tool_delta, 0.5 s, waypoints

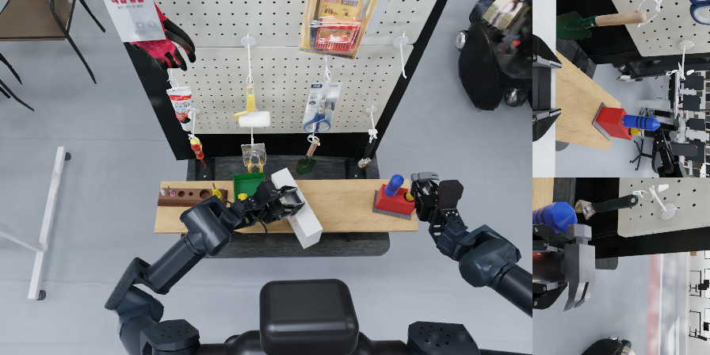R 426 988 462, -4 43 90, 100 -1 5, 30. L 67 1026 438, 81 42 40, 44 0 -90, 44. Camera 1322, -2 90 44, 100 2 0

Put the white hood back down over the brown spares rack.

R486499507500500500470 L500500501500499499456
